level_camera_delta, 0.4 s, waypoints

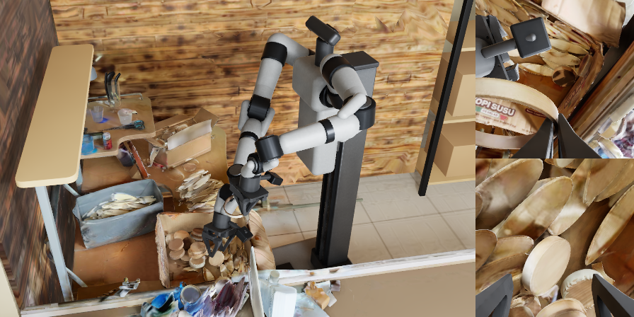R -66 1216 1258, -15 94 -30, -54 -33 -77, 58. L 21 1003 1195, -12 99 -4, 58 4 -81, 4. Camera 1267, 0 56 83, 100 0 0

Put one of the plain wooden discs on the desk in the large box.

R498501501500500500507 L500500500500500500496
